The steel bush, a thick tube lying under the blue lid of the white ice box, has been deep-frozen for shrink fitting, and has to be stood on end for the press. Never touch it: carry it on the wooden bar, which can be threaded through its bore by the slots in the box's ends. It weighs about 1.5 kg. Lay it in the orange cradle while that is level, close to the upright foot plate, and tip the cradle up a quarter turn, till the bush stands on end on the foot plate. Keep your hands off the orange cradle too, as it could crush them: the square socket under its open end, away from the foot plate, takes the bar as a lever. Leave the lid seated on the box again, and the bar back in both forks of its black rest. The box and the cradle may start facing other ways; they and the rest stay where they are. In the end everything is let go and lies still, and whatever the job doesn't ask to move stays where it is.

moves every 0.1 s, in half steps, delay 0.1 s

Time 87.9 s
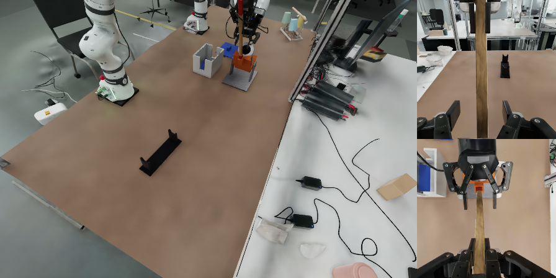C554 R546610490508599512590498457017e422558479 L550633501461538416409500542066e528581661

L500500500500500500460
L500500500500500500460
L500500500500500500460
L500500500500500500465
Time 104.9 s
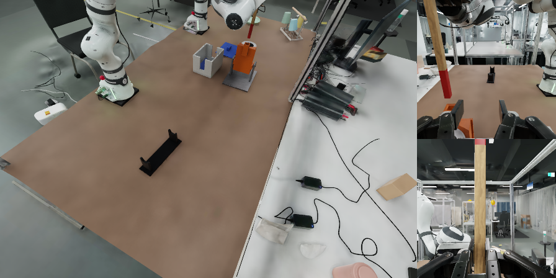C554 R570572538544486589590498456017e423558480 L555622567458522412410499543056e512548702

R459466450480498514490 L463512566533498481500
R451476432477500517490 L468514563530498481500
R444490424473498519490 L473518561529500483500
R438502416471498520490 L476526564530500481500
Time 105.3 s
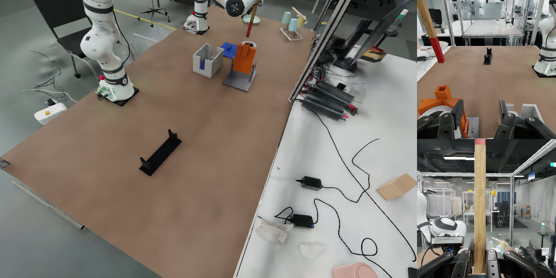C554 R567566531544498590590497456017e419556479 L550626576460540417410499543056e501546706

R445504438480496517490 L483516549520500486500
R442506438480496517490 L489520549522498485500
R437512436476496518490 L493528553525500484500
R432512426470496522490 L495536560529500483500
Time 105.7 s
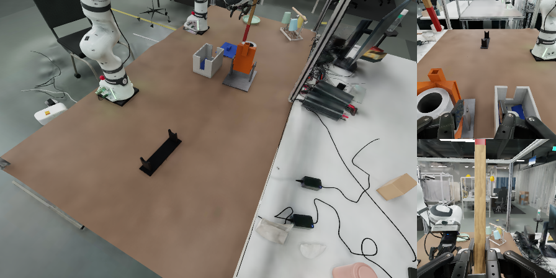C554 R563566520545511589589497455017e415553478 L548631584463553424410499543056e494545708

R440504441478496518490 L494522546520500486500
R437502439478496518490 L499524547520500486500
R435510435477496520490 L502532552523500483500
R432516423473498521490 L505542561527500481500
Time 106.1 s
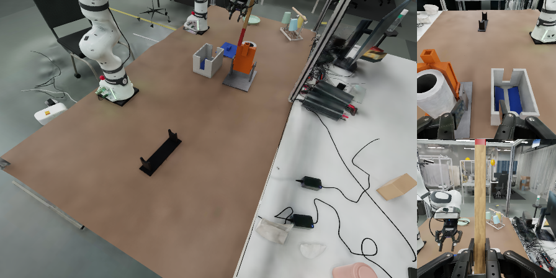C554 R558567510543526586590496456017e411552476 L548638590466564431410499544056e491545709

R442512438480498520490 L506528548520500486500
R438514437481498518490 L506528551522500485500
R434524436480498520490 L508534555525500484500
R428532428476500521490 L509540562527500481500
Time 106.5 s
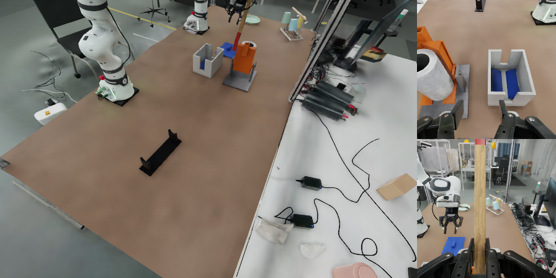C554 R552569499542538583590496456017e409551475 L548646598470574440410499544056e489545710

R436524443483500519490 L507528549520500486500
R431526445484500518490 L507528549522500485500
R426536445483500519490 L509534553525500484500
R420546437480500520490 L511540560527500481500
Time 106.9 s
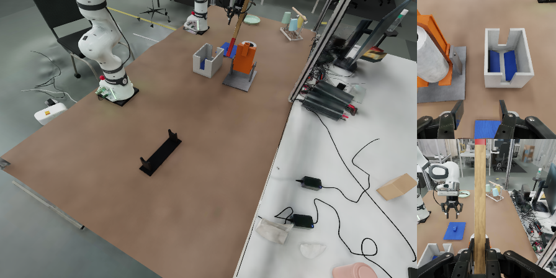C554 R547572490540548578590496456017e406550474 L549654605474582449411499545056e487545709

R426540451487500518490 L507528549522500485500
R422544452487502518490 L509530550522500485500
R418552451487502518490 L510532555523500483500
R409560446484502518490 L512540562527500481500
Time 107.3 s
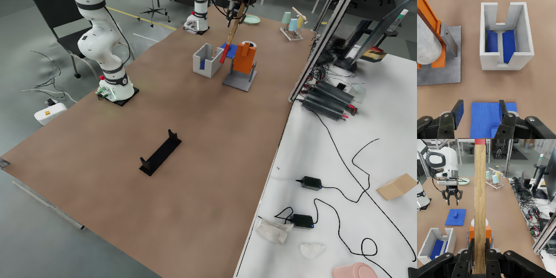C554 R542578481538557573589497455017e404549473 L550661612479589460411499545056e487545709

R418548460490500515490 L510528549522500485500
R415548457488500513490 L512530550522500485500
R412552454487498515490 L513532554524500482500
R408560448484498515490 L514540560527500481500
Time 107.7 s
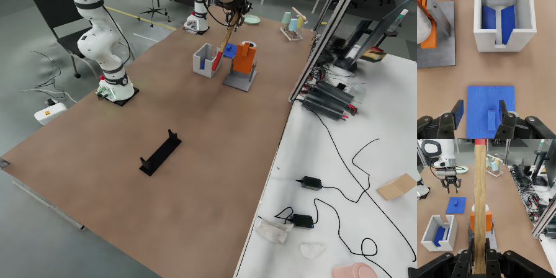C554 R536585473537564568589498454017e401548473 L551669620484595472411499545056e486545708

R417548461489498512490 L511530547520502483500
R415550460489500512490 L513532546522502485500
R411552456488500513490 L516534549523502483500
R408558448484500515490 L516542554526500483500
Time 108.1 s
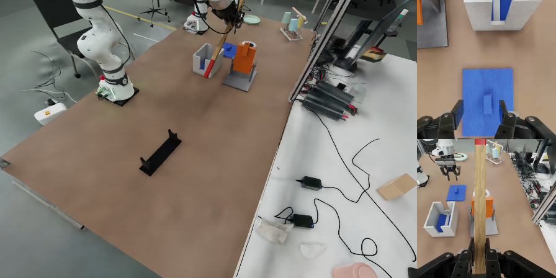C554 R528592465534571562588499453017e397547473 L552676629492599486411499546056e486545707

R420546461489500512490 L514532539519500488500
R420548461489500512490 L510530531515502489500
R417552455487500512490 L513526525514502491500
R412560449484500512490 L513530525514502491500
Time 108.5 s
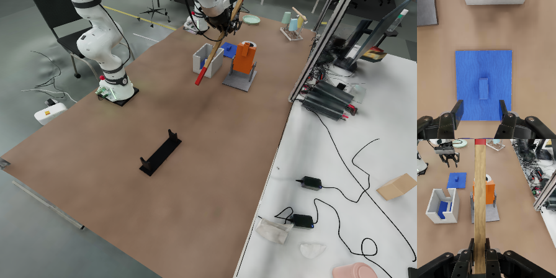C554 R522598458531575558588500453017e395546473 L553681635498600495411500546056e485546706

R424546459488502511490 L511524515511502494500
R421548459488502511490 L509516502505502497500
R419550455485502511490 L508506494
R413558450484502512490 L506502490
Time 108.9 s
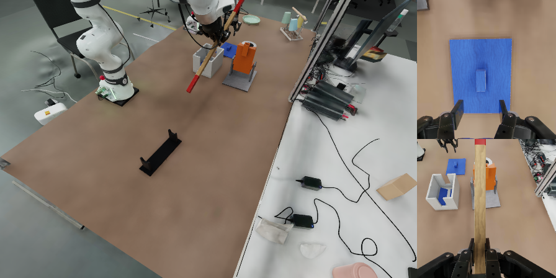C554 R516605450528580552588500452017e392546474 L554684639501600501411500546056e486546705

R424546462488500511490 L508500488
R421548462488500511490 L508500488
R418550457485502511490 L506500490
R413556450484502512490 L504498490
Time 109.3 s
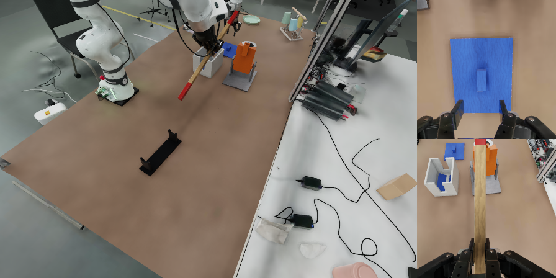C554 R510612442525585546587500451017e390545474 L554685639502600501411501546056e487546704

R423546464489502509490 L502498491
R421546462489500509490 L502498494
R417550458487500512490
R412556451484502512490
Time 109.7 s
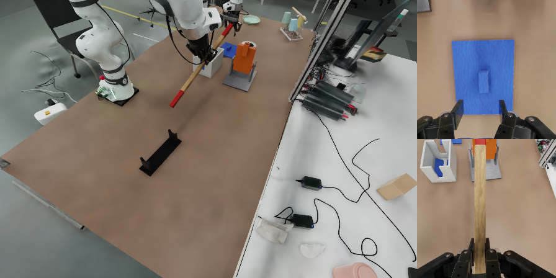C554 R503619435523589540587500450017e388545474 L555685638501600501412501547056e488546704

R424544465488502511490
R421544465488500511490
R417548461488500511490
R412554454485500511490
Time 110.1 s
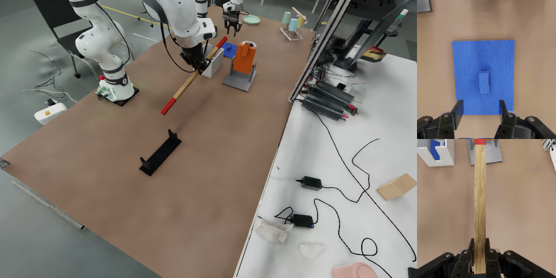C554 R497626427519593533586500449017e387545474 L555685638501600500412501547056e489546704

R421544465488502511490
R420544467488502511490
R418546462485500511490
R414552456484500512490
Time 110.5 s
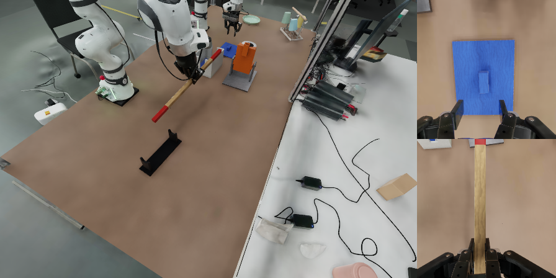C554 R490633419516595526586500448017e386545474 L555685638501600500412501547056e489546704

R422542468489500509490
R422546468489500509490
R420548464489500509490
R415556457488502511490
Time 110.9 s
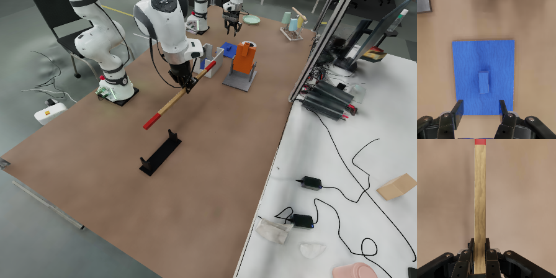C554 R484640411513597519585499448017e386545473 L555685638501600500412501547056e489546704

R425546471491500510490
R427552470492500509490
R430556467492500509490
R427566459492500509490
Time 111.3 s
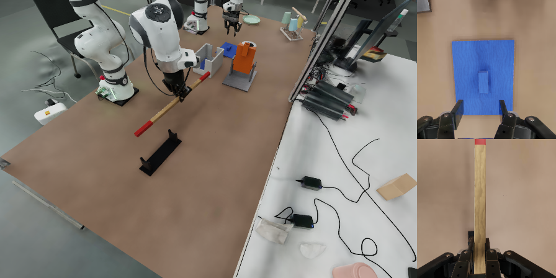C554 R477646404510599513585498447017e386545473 L555685638501600501412500547056e489546704

R434558469495500509490
R436564467496500510490
R438570464496498510490
R437578460496498510490
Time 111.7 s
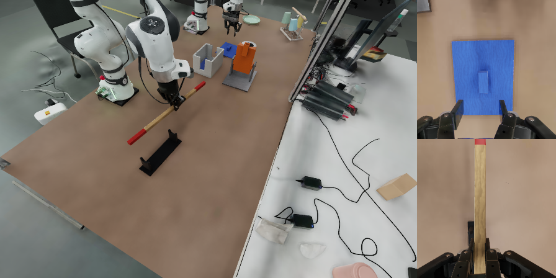C554 R471655397509599509584498446017e387545471 L555685638501600501412500547056e489546704

R444566469498498509490
R444570469499498507490
R444572469500498506490
R440580465
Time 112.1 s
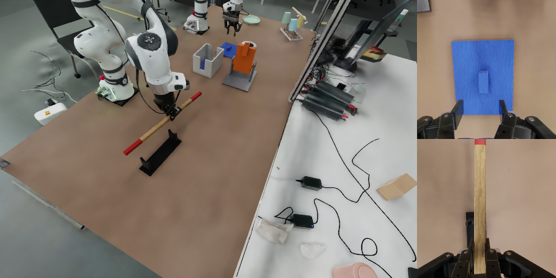C554 R467664391507599507584498446017e390546468 L555685638501600501412500547056e489546704

R449566476503500505490
R450568478504500504490
R458566481
R459562483
